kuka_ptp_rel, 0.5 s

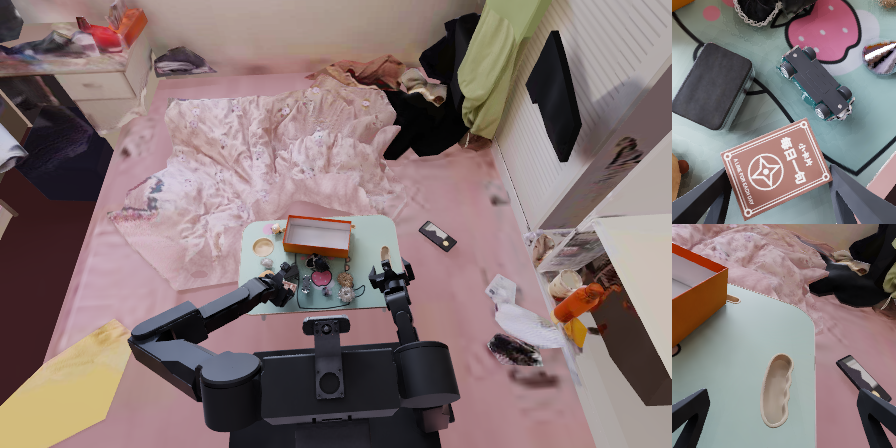R joints 4 11 5 -106 6 2 31, 442 -222 101, 94 1 -34, 12 -95 29, 99. L joints 41 -47 -76 103 60 11 -43, 396 141 46, 33 -42 -85, -70 -71 7, 61. Camera -150 -9 1304, 54 -3 -84, -7 -100 -1

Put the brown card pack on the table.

L: PTP_REL {A1 -2.12, A2 0.70, A3 0.98, A4 -1.98, A5 -1.44, A6 -1.34, A7 1.01}
L: GRIP(54.2)
